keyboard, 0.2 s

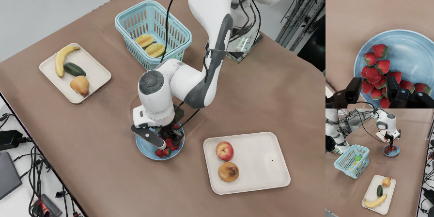R 22 893 325, 14 99 -8, -81 16 56, 41. Camera 966, 0 89 45, 100 0 0

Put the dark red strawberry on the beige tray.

> d1 f5 s1 x1
